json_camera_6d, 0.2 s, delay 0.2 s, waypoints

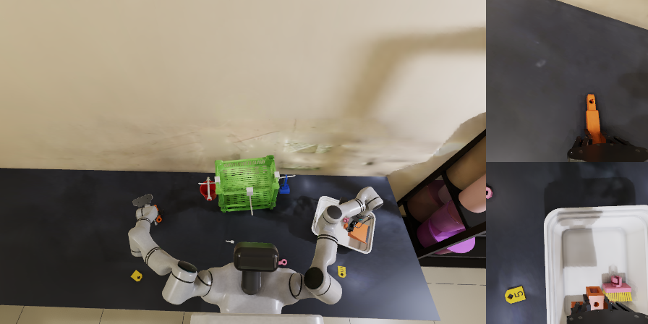R 544 331 1312, 4 55 83, 39 -77 50, 24. L -497 308 1482, -14 22 97, 91 -37 22, 19. Camera 1422, -1 -54 -84
{"right": {"position": [0.544, 0.331, 1.312], "rotation": [-0.918, -0.307, 0.250, 0.394, -0.773, 0.497], "gripper": 0.024}, "left": {"position": [-0.497, 0.308, 1.482], "rotation": [-0.399, -0.906, 0.142, 0.905, -0.365, 0.217], "gripper": 0.019}}

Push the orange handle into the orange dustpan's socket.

{"right": {"position": [0.544, 0.331, 1.312], "rotation": [-0.918, -0.309, 0.251, 0.395, -0.775, 0.494], "gripper": 0.000}, "left": {"position": [-0.497, 0.300, 1.468], "rotation": [-0.401, -0.904, 0.148, 0.905, -0.366, 0.215], "gripper": 0.000}}
